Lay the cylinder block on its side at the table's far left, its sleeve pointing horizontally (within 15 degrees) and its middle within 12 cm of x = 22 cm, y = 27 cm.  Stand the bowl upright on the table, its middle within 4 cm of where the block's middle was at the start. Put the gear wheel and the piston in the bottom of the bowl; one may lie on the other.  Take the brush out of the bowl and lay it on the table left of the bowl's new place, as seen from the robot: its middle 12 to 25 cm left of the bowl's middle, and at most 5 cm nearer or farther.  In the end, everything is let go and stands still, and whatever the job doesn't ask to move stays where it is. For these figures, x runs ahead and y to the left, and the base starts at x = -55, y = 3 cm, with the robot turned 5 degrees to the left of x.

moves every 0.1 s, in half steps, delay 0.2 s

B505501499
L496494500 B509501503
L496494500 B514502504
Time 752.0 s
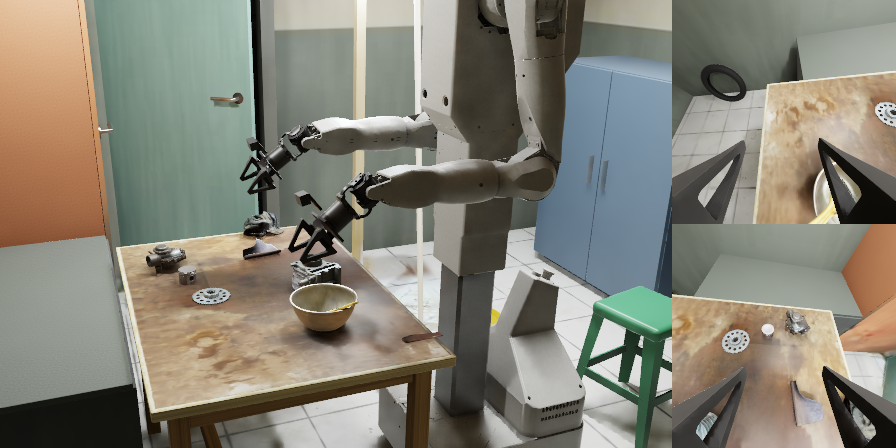C520 R433653757423560480465486593089e577624802 L478654625428561467467512594089e618624684 E500562

B518502505
B519503506
B520503506
B520503506
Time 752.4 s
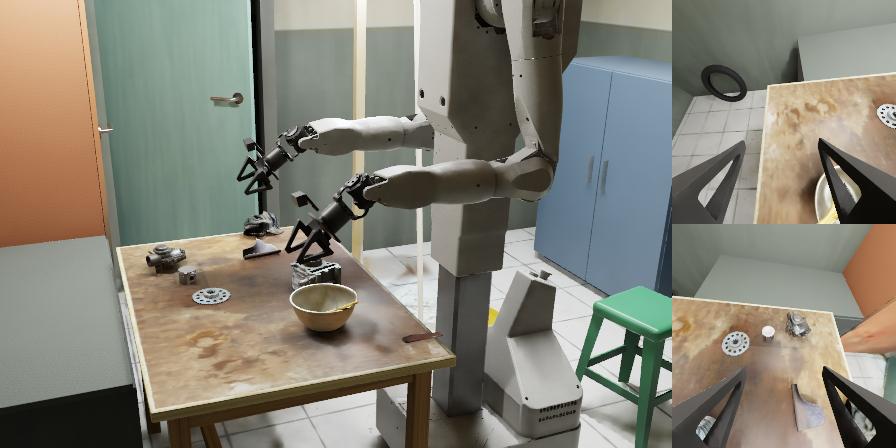C520 R429653754423560480464486592089e574624801 L476654623428561467467512594089e616624683 E500562

B520503506
B519503506
B519503506
B519503506
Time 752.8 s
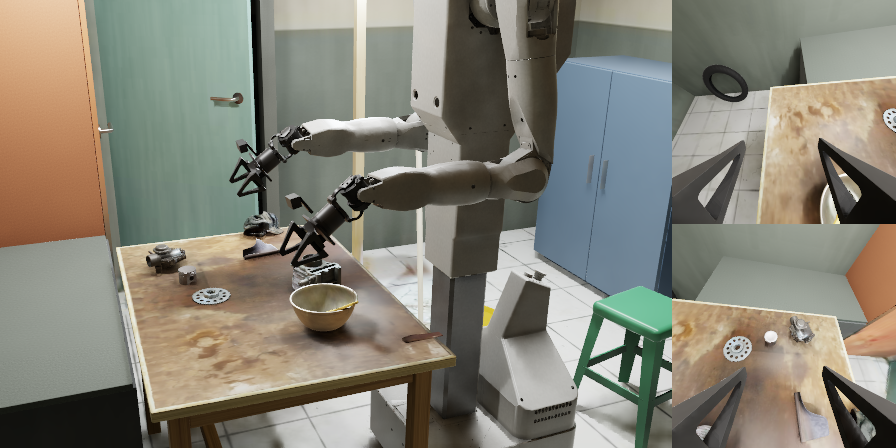C520 R425653750423560479463486592089e569624798 L473654619428561466466512593089e612624681 E500562

B519503506
B520503506
B520503506
B520503506
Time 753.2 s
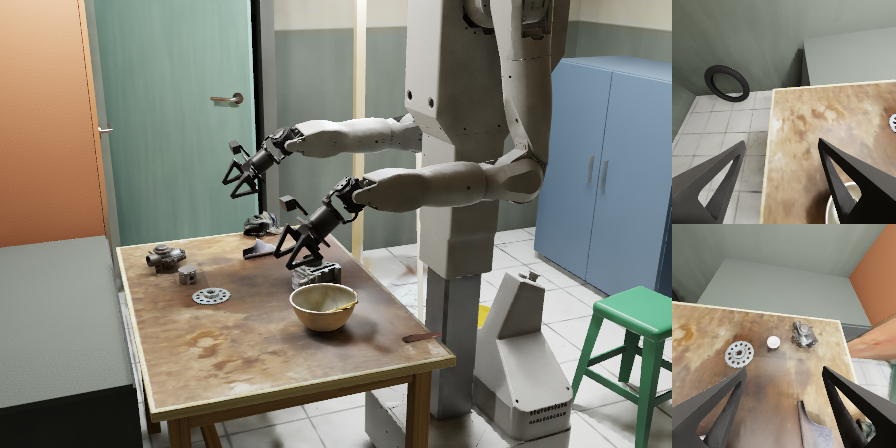C520 R420653745423560478462486591089e563624796 L470654615429561465464512593089e608624679 E500562

B520503506
B519503506
B519503506
B519503506
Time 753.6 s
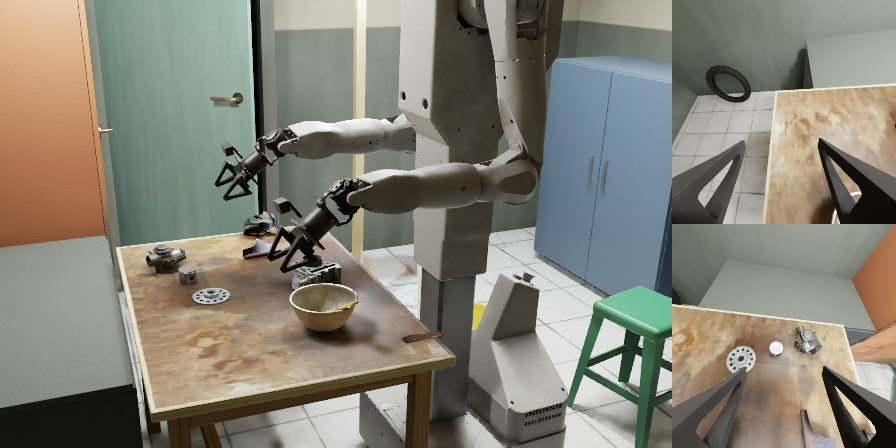C520 R416653741424560477461486591089e558624793 L467654611429561464463512592089e605624677 E500562

B519503506
B520503506
B520503506
B520502506
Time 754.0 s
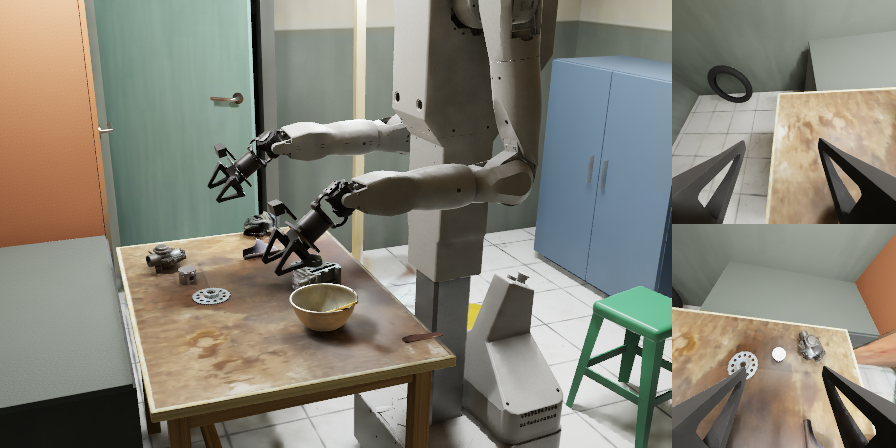C520 R411653736424560476460486590089e553624790 L465654608430561463462512592089e601624674 E500562

B520502506
B519503506
B514502504
B510502503
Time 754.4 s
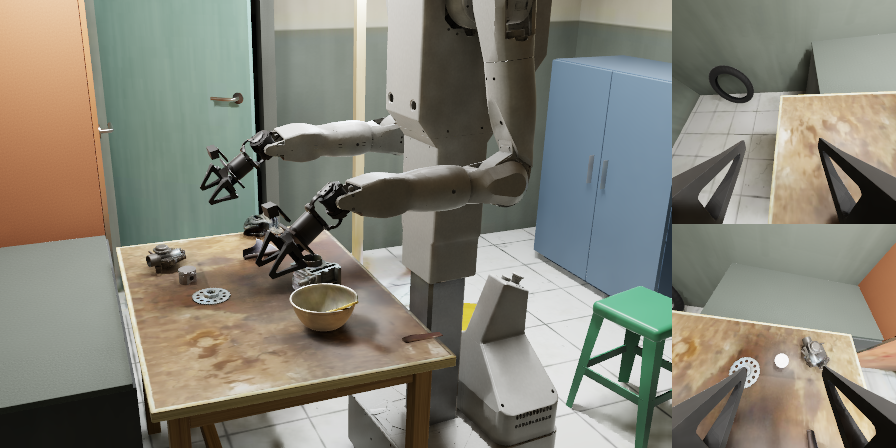C520 R407653732424560475459486590089e549624788 L462654604430561462461512591089e598624673 E500562

B505501501
hold
hold
hold
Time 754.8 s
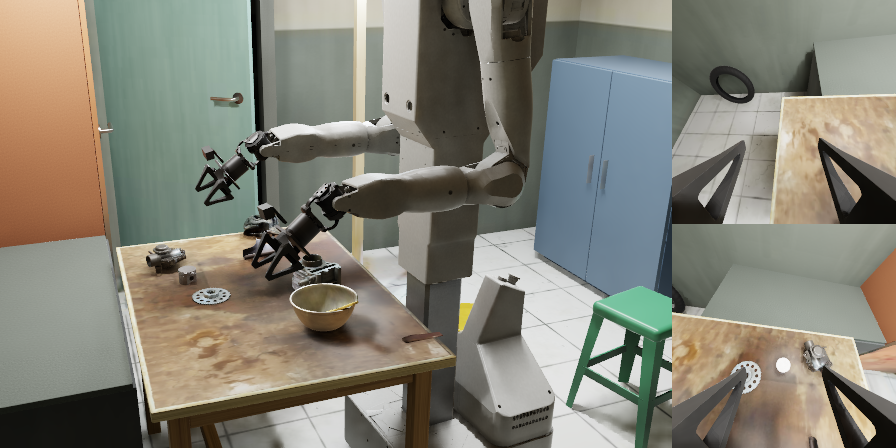C520 R405653730425560474458486590089e546624787 L461654602430561462460512591089e596624671 E500562

R504502500503498499491
R509504500503494499491
R521508497506488496495
R529510500511484496500
R543518502517478492500
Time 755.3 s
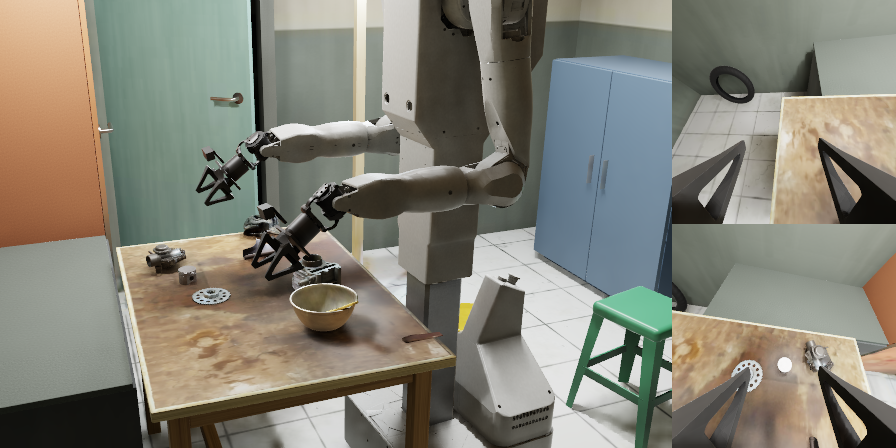C520 R407654728426561472454485588080e546623790 L461654602430561462460512591089e596624671 E500562

R552522502519474491500
R556522504521470492500
R554522507521470492500
R554522507522468490500
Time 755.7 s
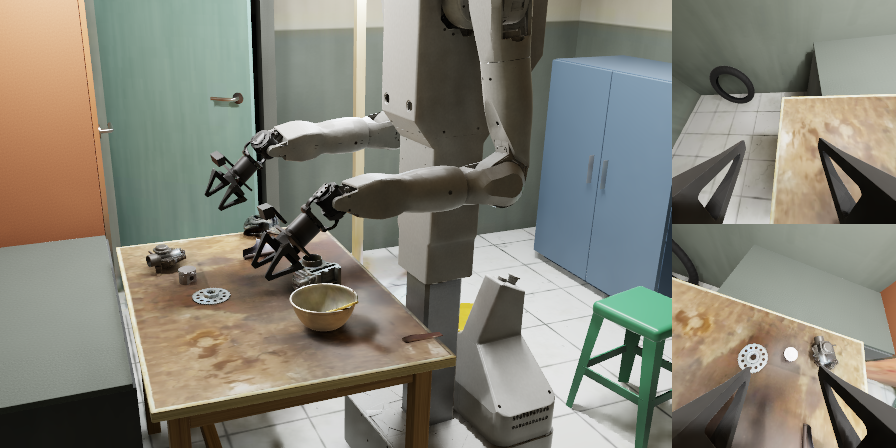C520 R417657726435569467438479576080e544621801 L461654602430561462460512591089e596624671 E500562

R552520507522470490500
R552518507521470492500
R553516505521468492500
R551518504521468492500
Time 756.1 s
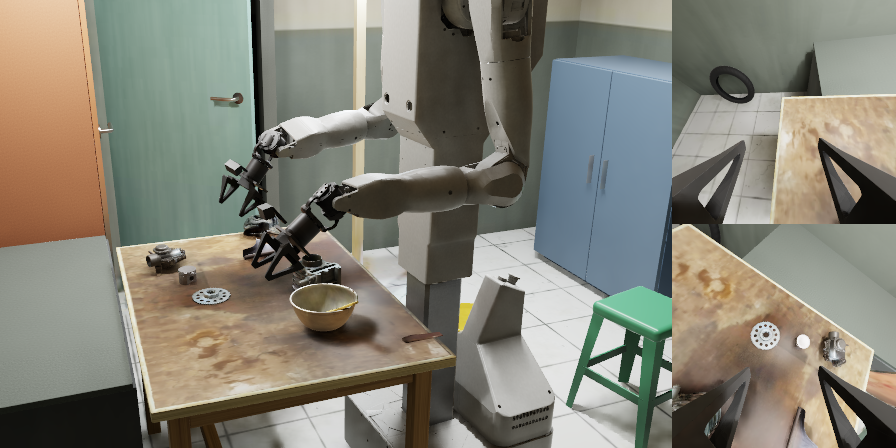C520 R429662726449578464422474557080e539616816 L461654602430561462460512591089e596624671 E500562

R548516505523470493500
R542512504522470495500
R544510501520468494500
R542512504520470494500e455474530
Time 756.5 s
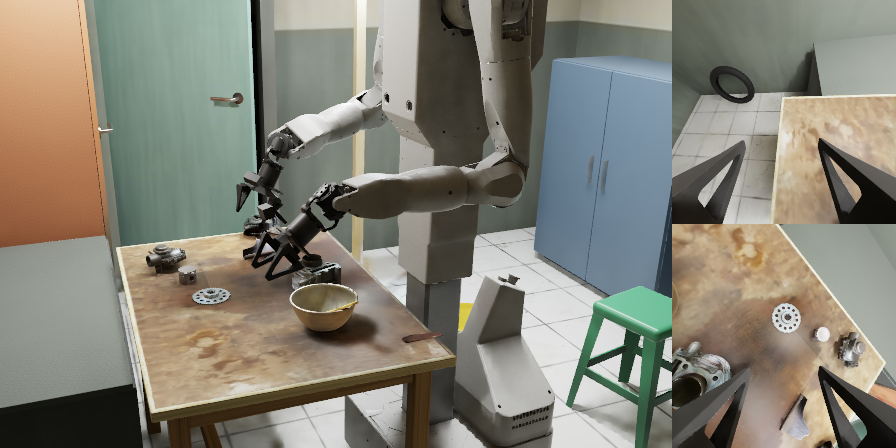C520 R443668725463587466409474533080e531610827 L461654602430561462460512591089e596624671 E500562

R540512503520470494500e457476522
R545512499519470493500
R549510494519470493500
R542510500520470494500
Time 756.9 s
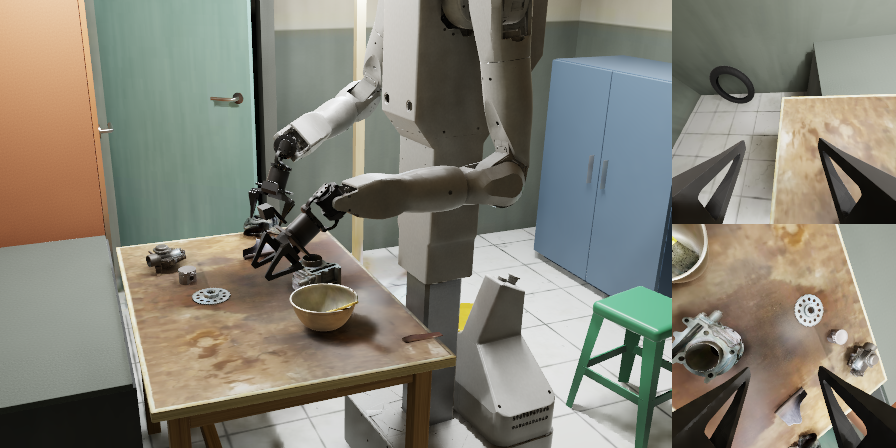C520 R454672725476593472403477507080e522605832 L461654602430561462460512591089e596624671 E500562

R534510503520470494500
R531508499518470495500e457486493
R535508496518470495500e465494486
R543512493519470493500
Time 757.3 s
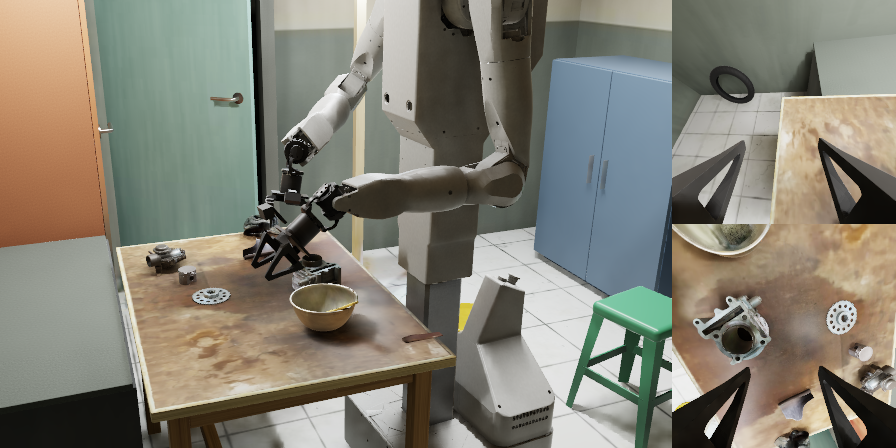C520 R466675725488598482403485482080e512601833 L461654602430561462460512591089e596624671 E500562

R556518493519470491500
R532516493515474496500
R515514492510480498500e489510475
R506510492507486499500e506516478
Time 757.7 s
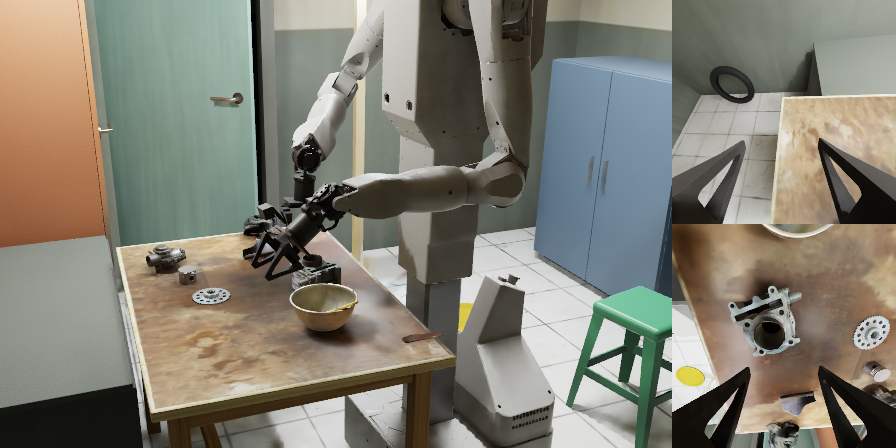C520 R479680725497600494408495460080e506600830 L461654602430561462460512591089e596624671 E500562

R514514489505490498500
R527524495505492494500
R518522499504494495500
R507514499503496499500e522518490
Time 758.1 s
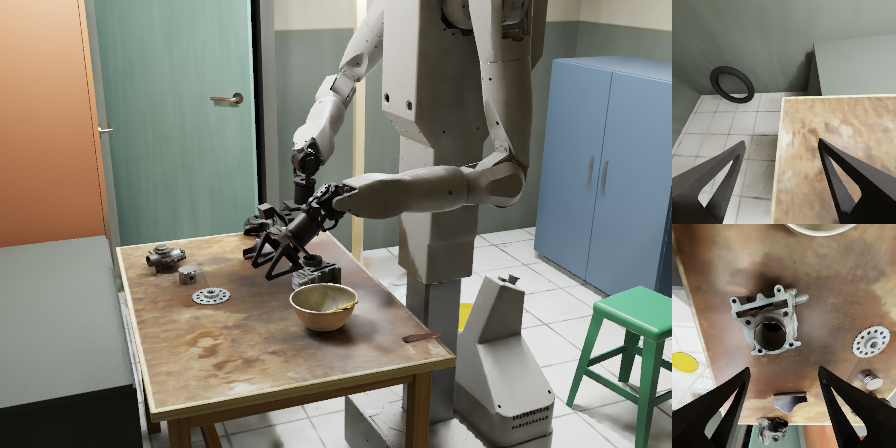C520 R480683724499600499412498453080e505602827 L461654602430561462460512591089e596624671 E500562

R499512497e529520489
R509516495
R523524502503496495500
R513520501
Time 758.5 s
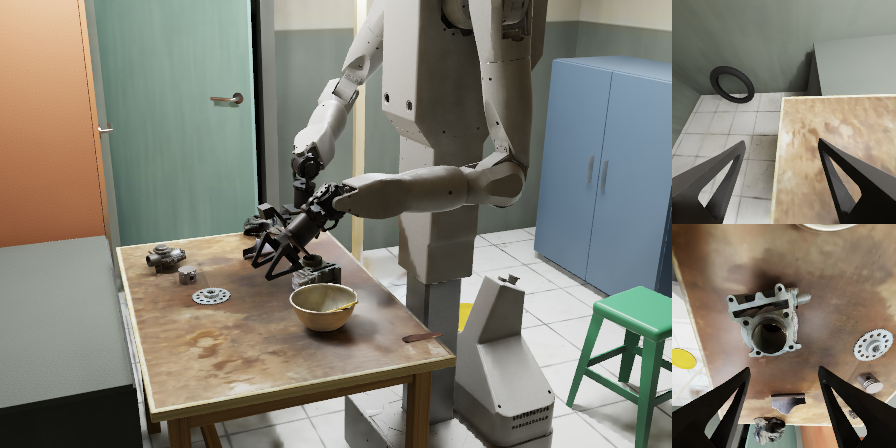C520 R479685724497600499412497452080e508604825 L461654602430561462460512591089e596624671 E500562

R500508500e523514493
Re521512497
R508504497
R516506499
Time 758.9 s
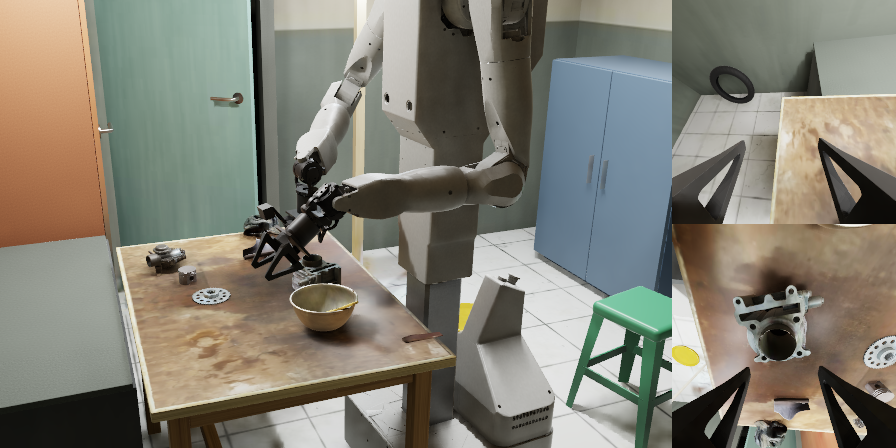C520 R478686724497600500413498451080e510605824 L461654602430561462460512591089e596624671 E500562

R507504499
hold
hold
hold
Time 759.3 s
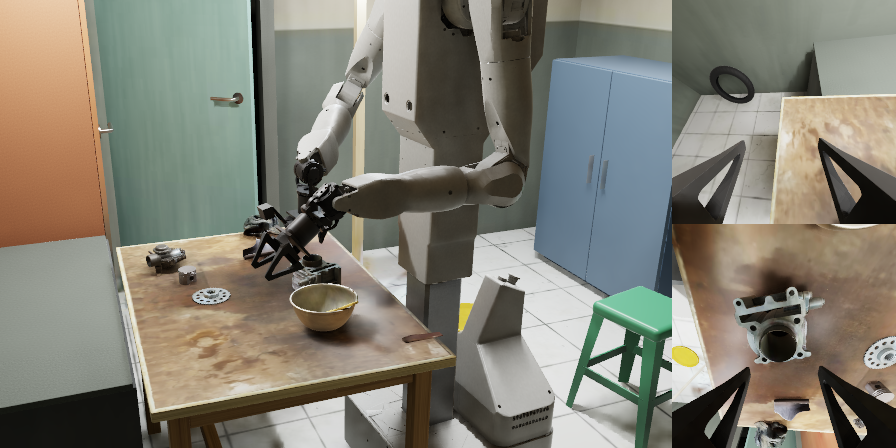C520 R481687724499600501413499450080e511606824 L461654602430561462460512591089e596624671 E500562

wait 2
R502504501
R504508500
R510520498500502500500
R514530498e541522488
R514538498e550526483
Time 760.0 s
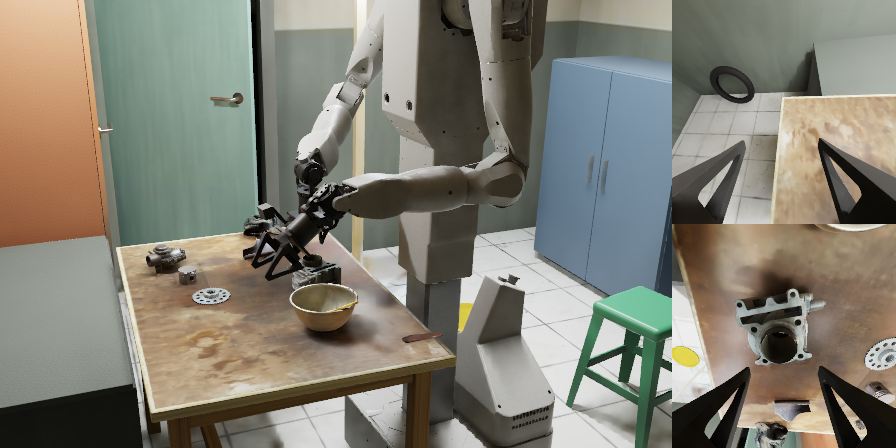C520 R481689724499600501413500450080e513607823 L461654602430561462460512591089e596624671 E500562

R523544498498502499500
R523542498
R511536501
R500528500502500501487
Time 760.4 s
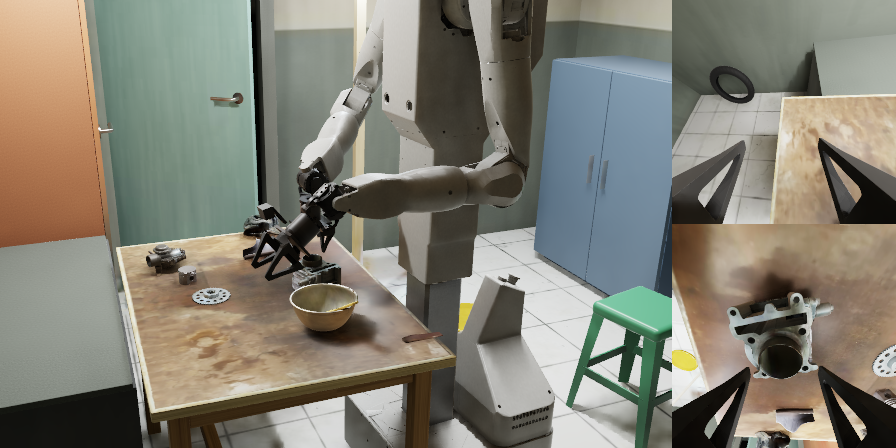C520 R484696723499600500413499451080e519611821 L461654602430561462460512591089e596624671 E500562

R496522498502500501487e525514483
R497510497500500500488e524512487
R504504495498502499495
R508506497
